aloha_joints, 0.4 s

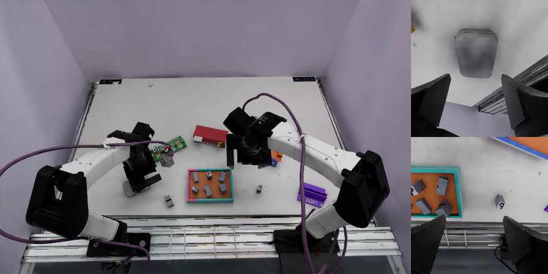R joints 43 86 71 -62 11 42, 219 -119 139, 30 0 -95, -1 -100 0, 84. L joints -18 82 49 -55 -2 46, 208 269 60, 5 2 -100, -90 -43 -6, 79. Camera -172 7 881, 56 1 -83, -2 -100 -2
[-0.315, 1.425, 0.858, -0.963, -0.035, 0.807, 0.94, 0.742, 1.498, 1.243, -1.082, 0.201, 0.725, 1.00]

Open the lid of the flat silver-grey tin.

[-0.308, 1.452, 0.796, -0.859, -0.036, 0.831, 0.94, 0.742, 1.498, 1.243, -1.082, 0.201, 0.725, 1.00]
